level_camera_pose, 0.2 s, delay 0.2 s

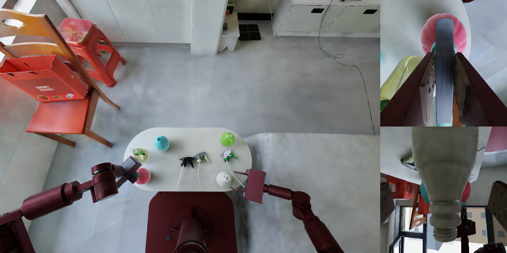R 229 851 13, -81 53 25, -30 0 -96, 74. L -286 792 42, 0 100 -1, -67 -1 -74, 13. Base. Head 0 70. Camera 977, 0 94 34, 100 0 0
R557713253419553525470500404074 L429698260500600499433499426013 B500500500 E500500

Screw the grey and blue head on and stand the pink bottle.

L429699260500600499433499426000
